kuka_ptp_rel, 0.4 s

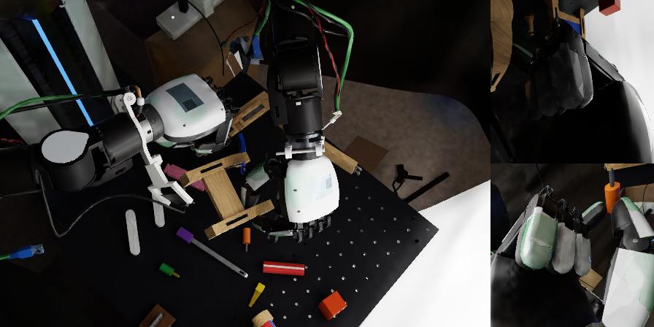R joints -4 -60 48 -104 25 28, 339 26 194, -38 38 -84, -33 -91 -26, 7, tips 39 87 67, 39 55 71, 24 75 5, 40 72 -8, 55 70 -20. L joints 9 -76 77 14 24 10, 479 -3 142, -40 -72 -57, 92 -30 -27, 14, tips 19 -91 79, 18 -50 80, 14 -73 18, 31 -73 7, 48 -74 -3. Camera 647 -201 913, -28 30 -91, 73 68 0

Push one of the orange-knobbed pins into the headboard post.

R: PTP_REL {A1 0.07, A2 -0.52, A3 0.75, A4 0.03, A5 0.32, A6 -0.04}
R: GRIP(0.0)
L: PTP_REL {A1 -0.06, A2 0.06, A3 -0.39, A4 0.84, A5 -0.16, A6 -0.95}
L: GRIP(0.0)
